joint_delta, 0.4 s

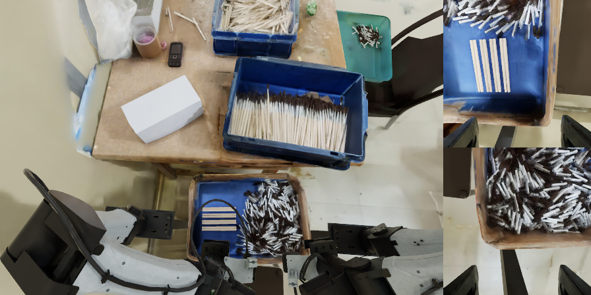R joints 117 71 28 -43 12 17, -48 -161 35, 15 16 -98, 97 16 18, 61. L joints -113 93 47 -41 -12 -25, -69 81 34, 17 -12 -98, -99 -4 -17, 61. Camera 8 58 729, 33 6 -94, 7 -100 -3

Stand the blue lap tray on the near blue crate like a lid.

R558628460675521517495 L460610490616488483499
